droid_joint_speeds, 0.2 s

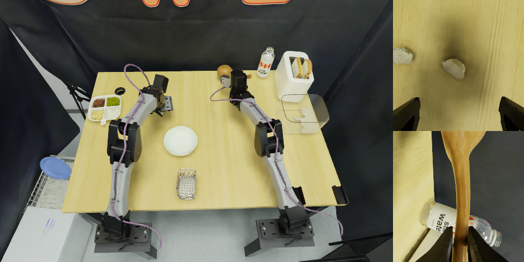R joints 14 163 144 0 31 -93, 728 -221 114, 91 -30 -28, 34 13 93, 12. L joints -15 136 118 -46 -9 -22, 553 191 84, 46 4 -89, 15 -99 4, 68. Camera -161 42 1002, 53 -2 -85, -3 -100 1

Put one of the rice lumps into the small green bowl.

[-0.07, 0.18, 0.01, 0.18, -0.02, -0.03, 1.00, 0.04, 0.32, 0.14, 0.17, 0.02, 0.07, 0.24]
